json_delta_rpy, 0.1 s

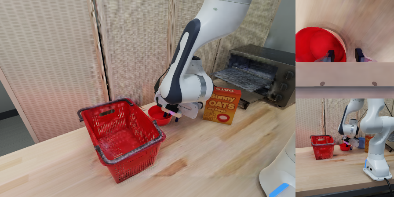R 442 75 35, 17 8 -98, -85 -49 -19, 46. Camera 6 478 502, 72 -45 -53, -54 -84 -2

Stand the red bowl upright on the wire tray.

{"arm": {"position": {"x": -0.1, "y": -0.1, "z": 0.5}, "rotation": {"roll": 0.0, "pitch": 0.0, "yaw": 0.3}, "grip": 0.13}}
